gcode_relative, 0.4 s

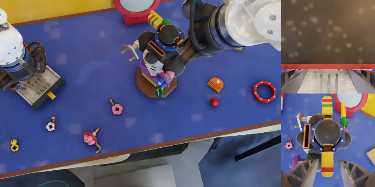R 382 -122 443, 34 24 -91, 58 -81 0, 29. L 457 294 232, 9 8 -99, 66 -75 0, 57. Camera 78 31 1036, 34 -5 -94, -15 -99 0

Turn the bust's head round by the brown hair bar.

T1 G91 G1 X0.4 Y0.6 Z-1.6 A-0.3 B-0.1 C0.0 S0.0
T2 G91 G1 X0.7 Y0.1 Z0.1 A0.0 B0.0 C0.0 S56.0
